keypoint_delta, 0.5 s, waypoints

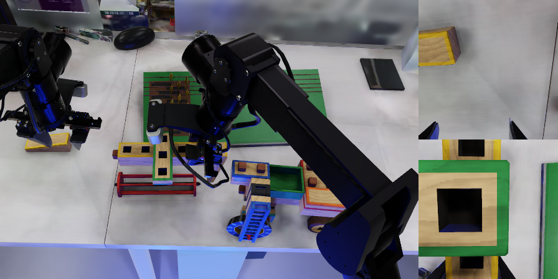R 0 556 357, -31 95 -2, -4 1 100, 31. L -257 615 407, 0 100 -1, 100 0 -9, 54. Camera 700, 4 82 57, 100 -5 0

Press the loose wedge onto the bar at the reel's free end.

R500498500498500530501500467 L505510524435508537471481444
